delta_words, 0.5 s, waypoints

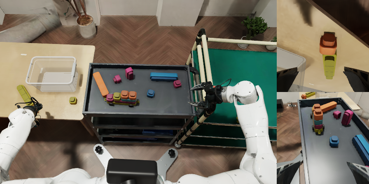R 299 903 437, -76 61 22, 25 -4 97, 67. L -589 1076 431, -32 78 54, -80 8 -59, 67. Camera 1199, 2 89 45, 100 -3 0

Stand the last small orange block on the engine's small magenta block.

R right 0 tipaway 0 open 1 L left 17 down 22 away 1 tipaway 2 cw 3 tipleft 6 open 1
